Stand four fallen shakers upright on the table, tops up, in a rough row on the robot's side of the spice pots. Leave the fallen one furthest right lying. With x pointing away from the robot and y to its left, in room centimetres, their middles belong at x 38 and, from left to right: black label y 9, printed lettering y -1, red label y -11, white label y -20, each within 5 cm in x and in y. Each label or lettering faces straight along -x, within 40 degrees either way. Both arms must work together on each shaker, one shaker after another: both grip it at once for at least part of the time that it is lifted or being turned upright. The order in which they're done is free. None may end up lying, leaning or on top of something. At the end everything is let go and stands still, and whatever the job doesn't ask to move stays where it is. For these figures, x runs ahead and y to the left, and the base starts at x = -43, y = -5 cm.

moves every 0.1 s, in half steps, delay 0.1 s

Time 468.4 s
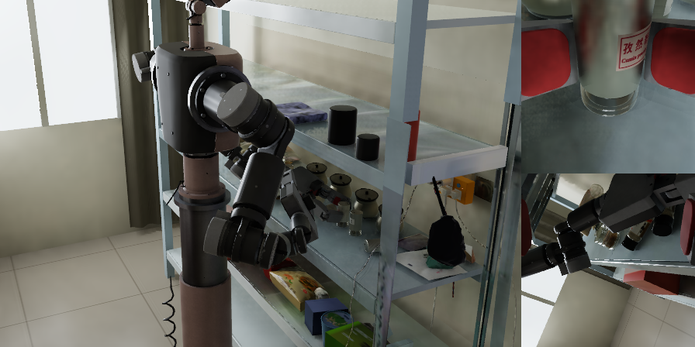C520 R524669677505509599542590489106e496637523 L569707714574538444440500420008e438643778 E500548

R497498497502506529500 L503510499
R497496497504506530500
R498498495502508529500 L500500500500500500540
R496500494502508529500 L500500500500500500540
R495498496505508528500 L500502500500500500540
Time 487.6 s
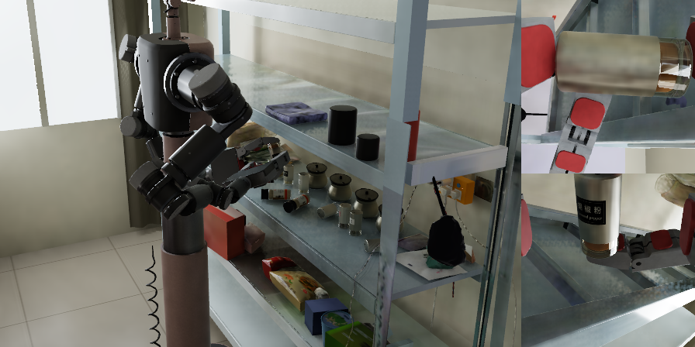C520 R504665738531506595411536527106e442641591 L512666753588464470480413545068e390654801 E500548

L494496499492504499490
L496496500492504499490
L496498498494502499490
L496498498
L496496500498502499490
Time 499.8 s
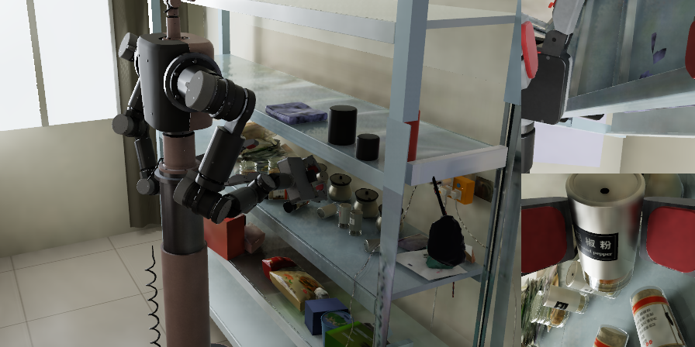C520 R549685750547529583530583454008e468654614 L493670758588463470485418556106e381653802 E500548

R508514521477492472499e517502525
R508512521476494474499e516502527
R507510523478494475499
R507512523477490472499
R507514523478490475499
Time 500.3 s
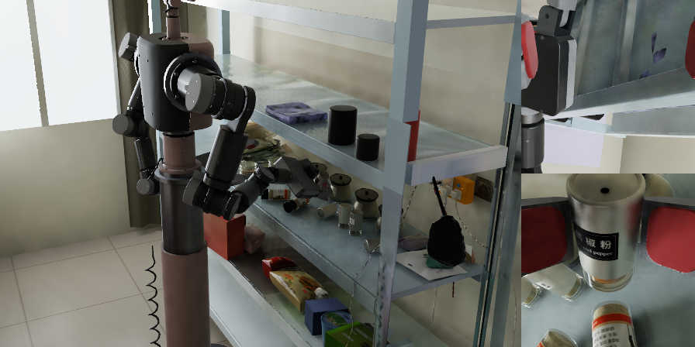C520 R552689756550535579553560440008e475654619 L493670758588463470485418556106e381653802 E500548

R508512521478490475499
R506514520476490474499
R506514520476490476499
R508514521476490476499
R508512521476490474499e502496536
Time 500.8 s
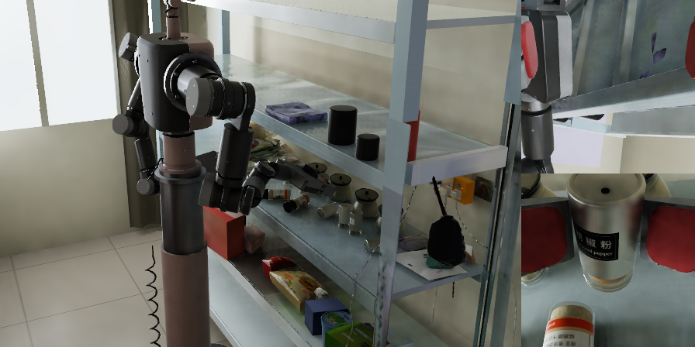C520 R554694761551541576570531436008e484653625 L493670758588463470485418556106e381653803 E500548

R506516520477490477499e491498535
R504518519478490480499
R506518516483492484499
R506518516491494491499
R506520511495496496499e480500522
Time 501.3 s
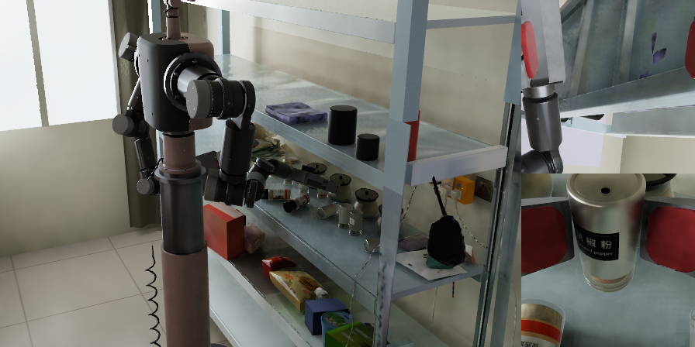C520 R555699766553545572579505439008e486652633 L493670758588463470485418556106e381653802 E500548

R508522508e469500521
R504524506
R503520503
R500510500
L498500499
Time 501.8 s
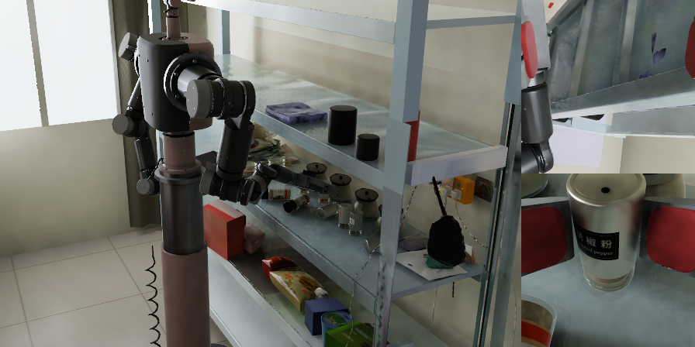C520 R556704768553545572580502440008e483651637 L493670758588463470485418556106e381653802 E500548

R500502500500500500540
R502500501500500500540 L500500500
R500500500500500500540
R500500500500500500530
R499502497500500500518
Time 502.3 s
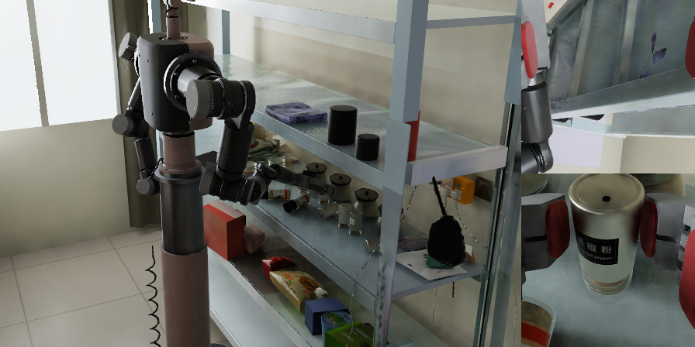C520 R557703768553545572580503440063e483651637 L493670758588463470485418556106e381653802 E500548

R495500496
R492490492
R492482488
R490480487
R489478486
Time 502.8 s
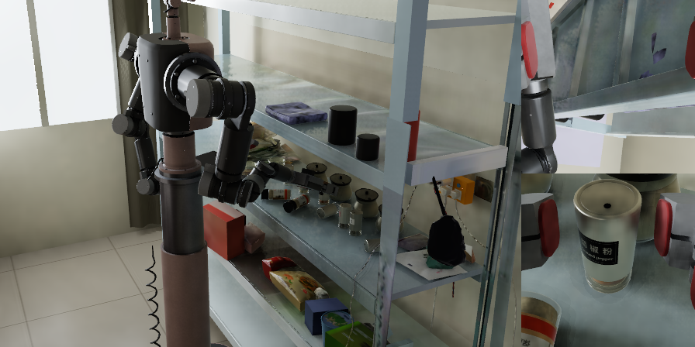C520 R555700766553544572580503440072e482652635 L493670758588463470485418556106e381653802 E500548

R489478486e478504490
R491484490e475504498
R491484490
R490480489
R490480489
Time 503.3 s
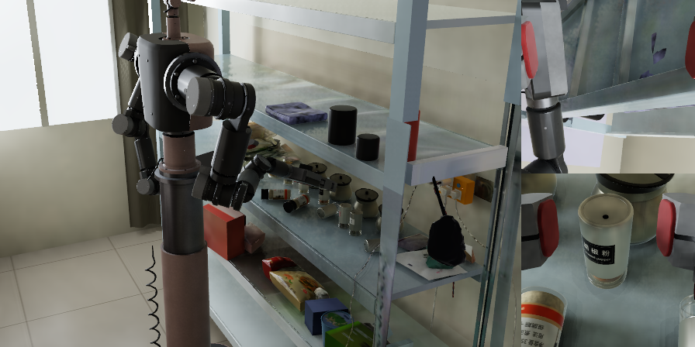C520 R553695763553545572580503440074e478653632 L493670758588463470485418556106e381653802 E500548

R490480487e476502496
R489478486e470502498
R490484489
R491484490500500500536
R490480487500500500537
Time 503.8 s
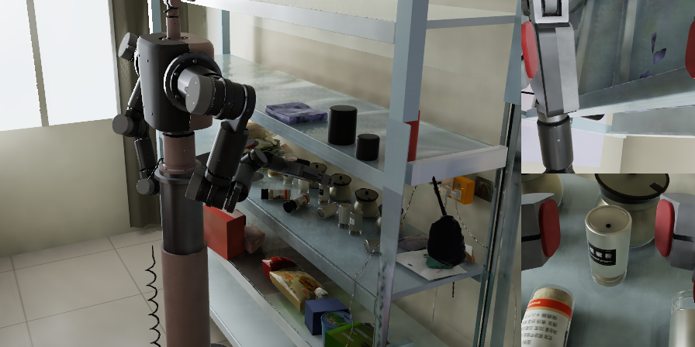C520 R550689759553544572580503440083e474654630 L493670758588463470485418556106e381653802 E500548

R490478489500500500510e471500500
R490478489e465500504
R490480487
R492484488
R492494488499504502500
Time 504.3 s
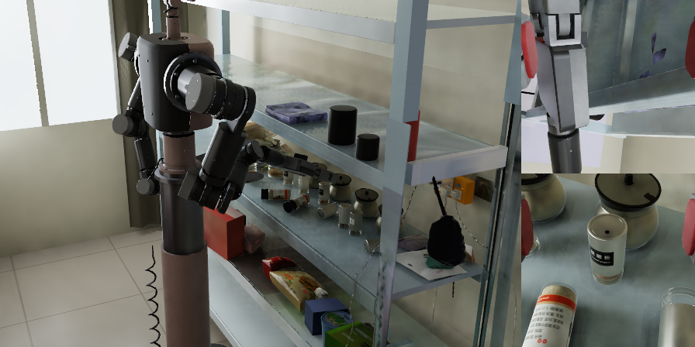C520 R548684756553545572580503440106e469654629 L493670758588463470485418556106e381653802 E500548

R494504484497506503500e460496515
R492506483496506505500e461494518
R494506484498508505500
R495504487497506503500
R494504489
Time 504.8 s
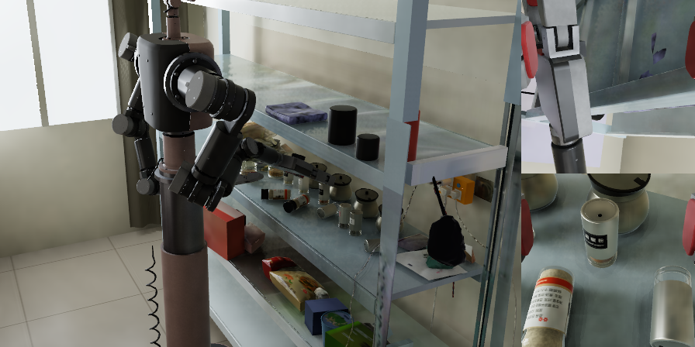C520 R546685751556549567576503435106e462653631 L493670758588463470485418556106e381653802 E500548

R495502491499504502500
R498504490497504503500
R497502492497504503500
R497500497
R495502496499502502500
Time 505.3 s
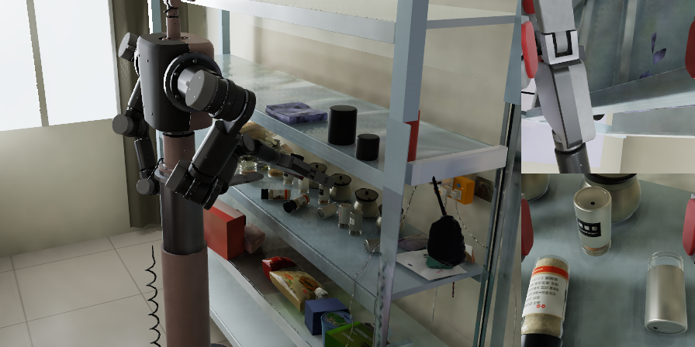C520 R545685749557551564574503432106e460652633 L493670758588463470485418556106e381653802 E500548

R497504492497504503500
R498502495497506503500
R499500497
R497502497499504502500
R498502495497504503500
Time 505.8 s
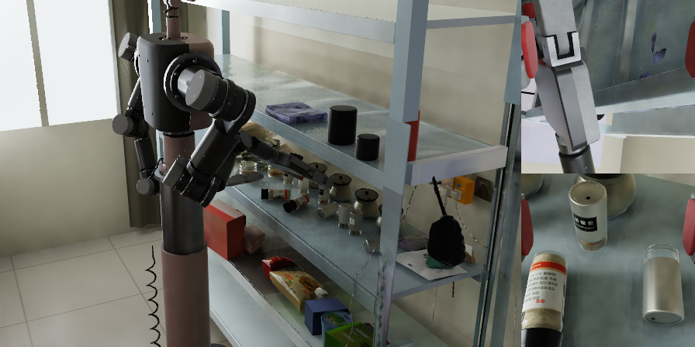C520 R545686747559553561571502430106e458651635 L493670758588463470485418556106e381653802 E500548

R497502497498504504500
R499500497499504502500
R497502497497504503500
R497502497497504503500
R499500497499504502500
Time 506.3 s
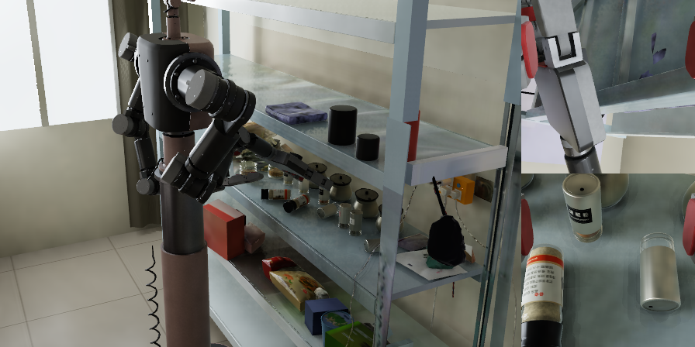C520 R544686746560557557568503427106e456650638 L493670758588463470485418556106e381653802 E500548

R499502497499504502500
R497502497498504504500
R497500497498504504500
R499500497497504503500e509500509
Re513502506
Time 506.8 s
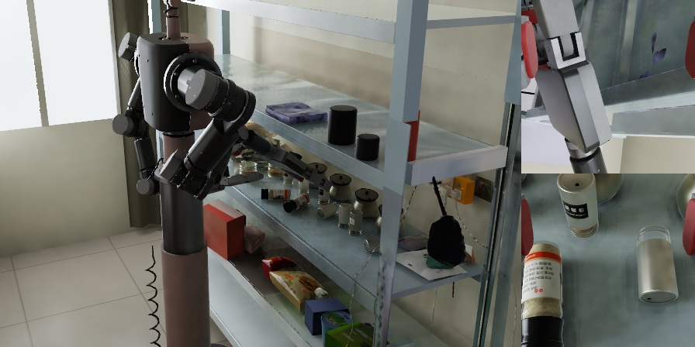C520 R544686745560559553565503424106e455649641 L493670758588463470485418556106e381653802 E500548

hold
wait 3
B501495500
B501491500
B501486500
B502483500
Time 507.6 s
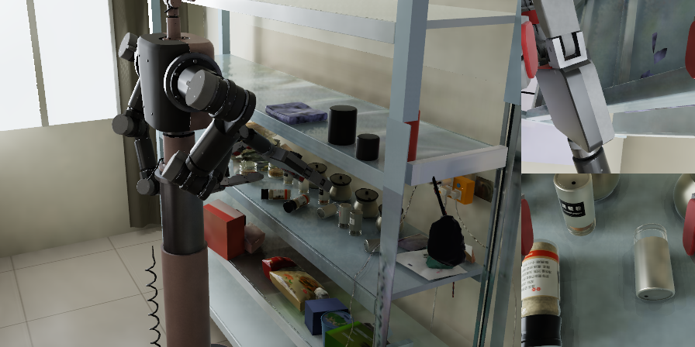C520 R544686744560560553564502423106e457649641 L494670758588463470485418556106e382653802 E500548

B502482500
B502482500
B502482500
B502483500
B503483500
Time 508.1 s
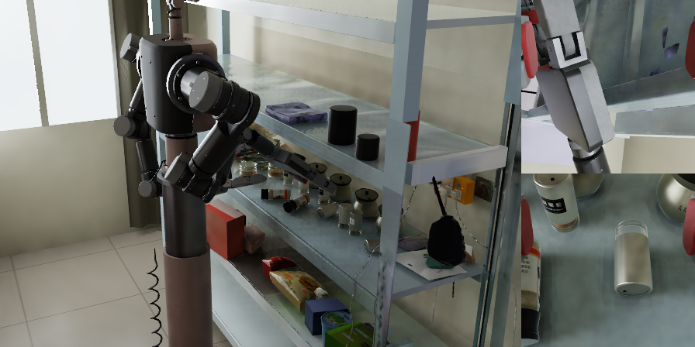C520 R547686739561560553564502423106e459649636 L496670752588463470485418556106e384653796 E500548

B503483500
B503482500
B502487500
B501492500
hold
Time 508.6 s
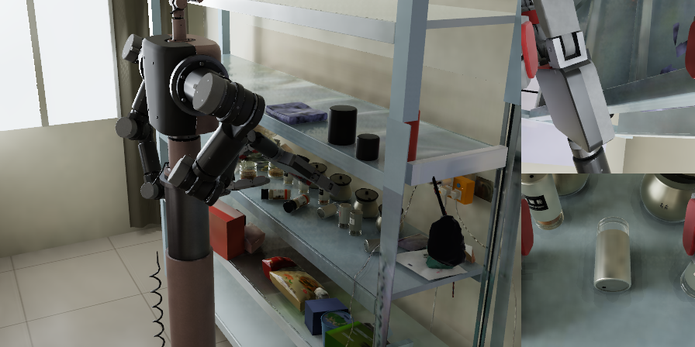C520 R550686734560560553564502423106e462649632 L499670748588463470485418556106e387653792 E500548

hold
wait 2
R502512501500502500460
R504522502500502500460
R504526502500500500488
R504526500500500500492
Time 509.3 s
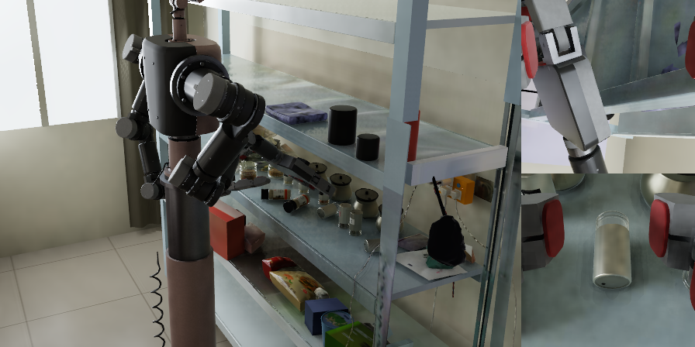C520 R550689734561560552564503423057e462649630 L499670747588463470485418556106e387653791 E500548

R506526501500500500505
R505526502
R505526502
R505524502
R507524503
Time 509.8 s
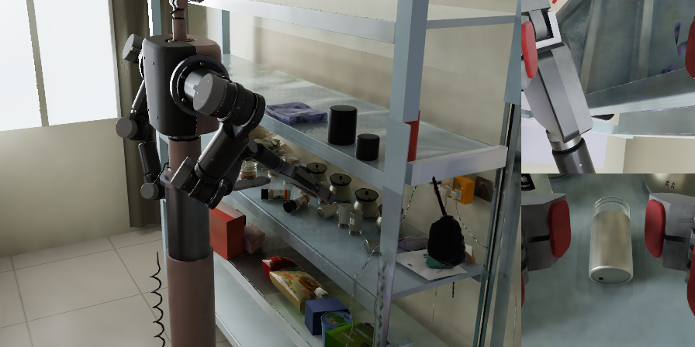C520 R551696735561560553564503423056e464650629 L499670747588463470485418556106e387653791 E500548

R507524503
R507526503
R508526506
R508524506
R508522506
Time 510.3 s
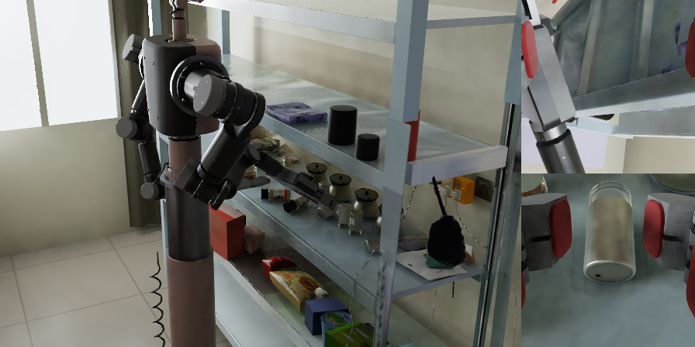C520 R553703736561560553564503423056e467651628 L499670747588463470485418556106e387653791 E500548

R508522506e524504500
R508522506e526504501
R509518504
R507516505
R503510503498502499481
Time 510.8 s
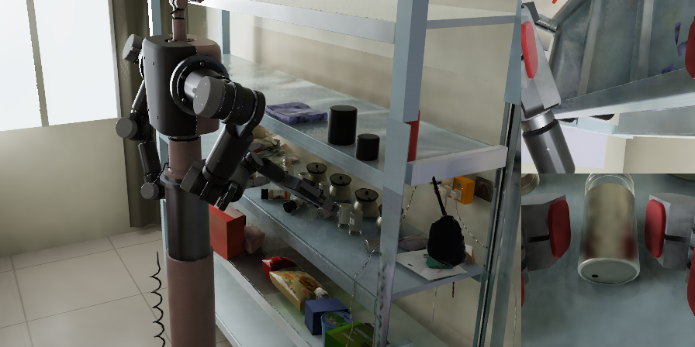C520 R555708738561560552564503423057e471651628 L499670747588463470485418556106e387653791 E500548

R502502501498502499481
R502500501500500500509e511502496
Re513504495
R495500496500492500500 L511506496504498500500
R487500490500488500509 L520510494508496501500
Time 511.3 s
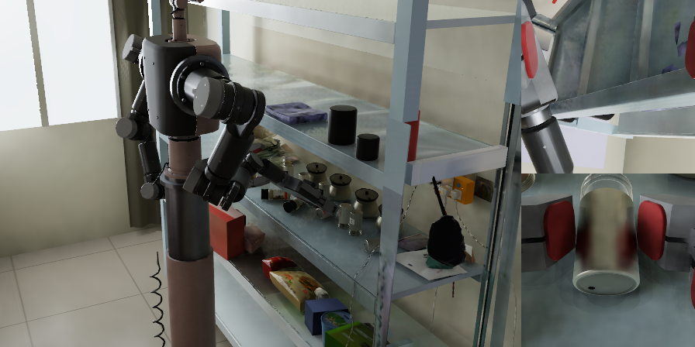C520 R556709738561560552564502423038e473652627 L499671747588463470485418555106e387653791 E500548

R487500485500478500500 L521510492514494502500
R486502487500468500500 L521508492521492503500
R488502484500466500506 L521510492523494503500
R488502484500464500500e564502425 L520510494523494502500
R488502484498464499506e575492428 L522510495523492502500
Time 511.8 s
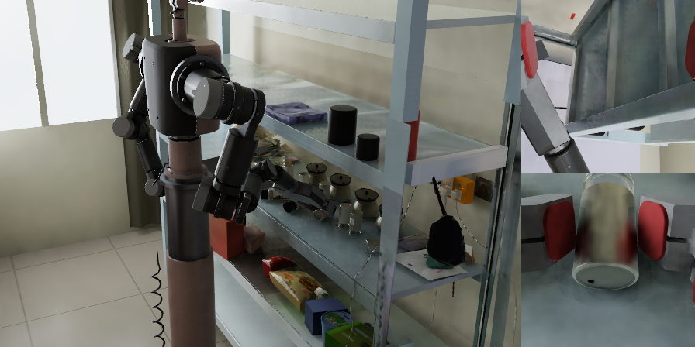C520 R551709735545560567582503443037e483654611 L506673745590471469484409539106e383653791 E500548

R489500484500466500500 L523508493523492503500
R489502484500476500505 L521508492523494502500
R488504482498484499500 L520508494523494502500
R491504490498492499526e537486475 L522508495523494503500
R501504494498498499527e522492490 L520510494523496502500
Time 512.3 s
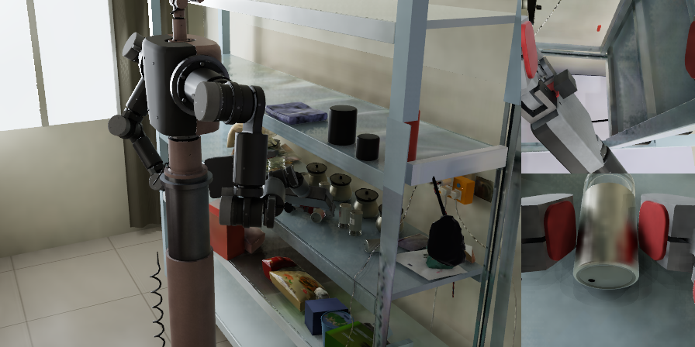C520 R548709732528559575593503463046e499650597 L512676743593480469484402515106e379651788 E500548

R500504496498498499506 L521508492523496502500
R499502497 L523508493523496502500
R497492492 L515506496517498501500
R494484484502500501500 L510504498510498502500
R495480482 L508504497508498501500
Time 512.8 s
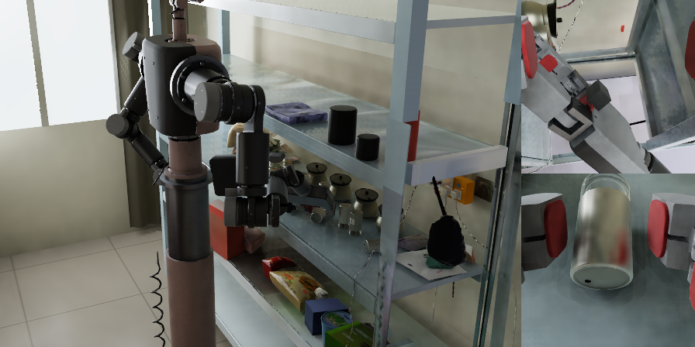C520 R547707731528559576593503464060e501649595 L517678741594488468486401496106e376650784 E500548

R493484482501500498500 L508502497508498501500
R492480483 L507504499508498501500
R491486485 L504502500506500501500
R493484486502500501500 L507502499507500499500
R494482484 L508502497509498500500
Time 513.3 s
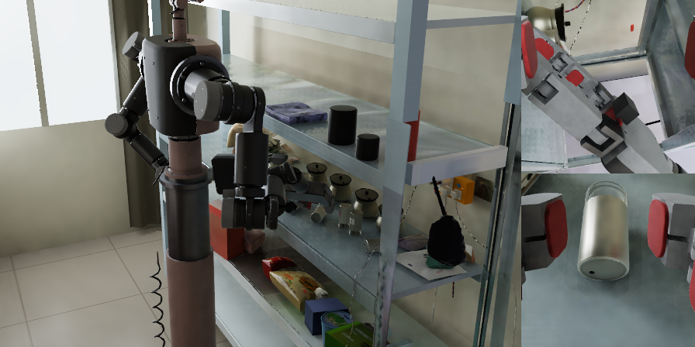C520 R546702727529557577593502463061e500648590 L519679740595491469487402488106e375650782 E500548

R492484483502498501500 L508504497508498501500
R492482483 L508502497508500501500
R492482483501500498500 L508504497508500501500
R493484486 L507502499506498501500
R493486486500500500540e509490480 L507504499506498501500
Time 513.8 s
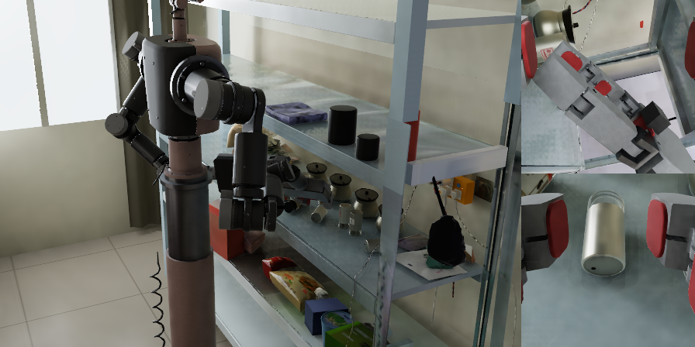C520 R545696723529555578593502464059e499647584 L521680739595494469487403480106e375650780 E500548

R493482486502500501540e510488478 L508504497509500500500
R492482483503498499518 L508504497509500500500
R493482482500500500508 L508504497508500501500
R493482482500500500500 L508502497508500501500
R492484488 L507500499506500501500
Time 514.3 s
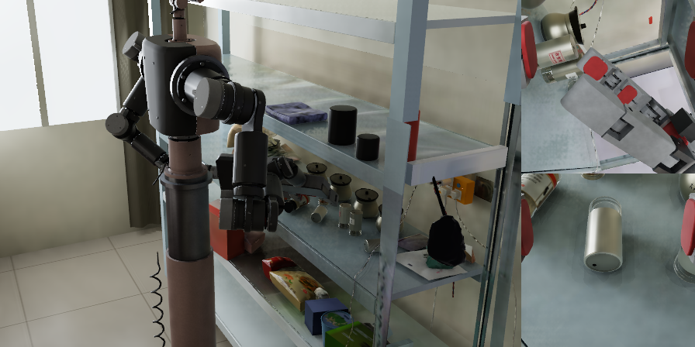C520 R543691718529554579593503463106e499645579 L523681738595497469488405472106e376649778 E500548

R494490484 L512506497514500502500
R496490479501498498500 L520510494523498502500
R498492475503496497500 L523508493523498502500
R498492475503494497500e515466456 L521508492523500502500
R499492473502494496500e519464458 L520508494525502502500
